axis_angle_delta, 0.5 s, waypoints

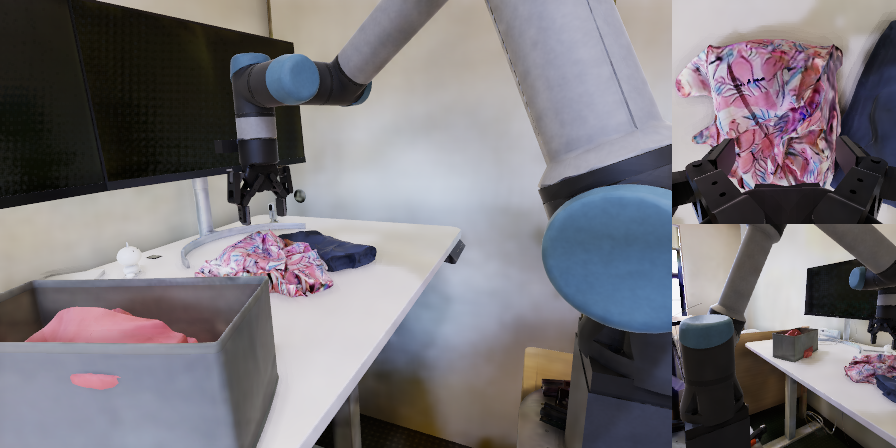R 616 -113 124, 0 0 -100, -25 -97 0, 85. Camera 144 518 284, 43 -87 -23, -90 -43 -5

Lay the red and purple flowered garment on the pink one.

position: -0.1 -0.2 -3.1; rotation: -0.04 -0.09 -1.00 0.6; gripper: 8.5
